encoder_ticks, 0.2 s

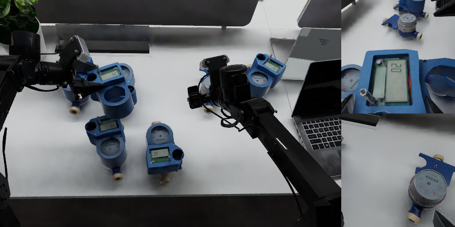R joints 22 100 85 -22 -1 2, 481 -119 191, 70 29 -65, 35 -94 -5, 88. L joints 3 108 104 -51 54 48, 464 185 241, 35 -80 -49, -90 -44 7, 69. Camera -1 0 871, 50 -2 -87, 3 -100 4
2300,3190,3014,1794,2039,2072,88,2080,3274,3230,1472,2662,2592,69

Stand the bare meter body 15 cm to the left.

2285,3261,3069,1761,2084,2107,88,2078,3285,3233,1455,2684,2602,49
